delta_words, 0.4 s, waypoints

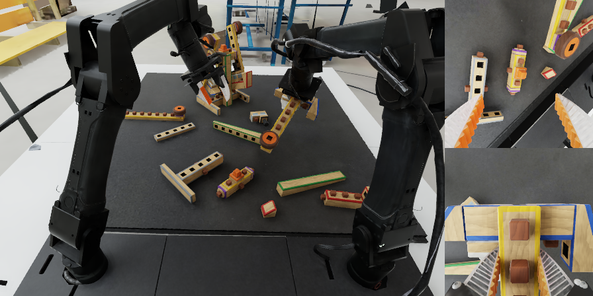R 236 363 677, 19 82 53, 84 14 -52, 31. L -15 308 581, 46 88 -14, 71 -46 -53, 63. Camera 557, 0 64 77, 100 -1 0

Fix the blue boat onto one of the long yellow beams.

R right 74 down 71 away 67 tipnear 14 tipright 1 close 11 L right 0 open 1
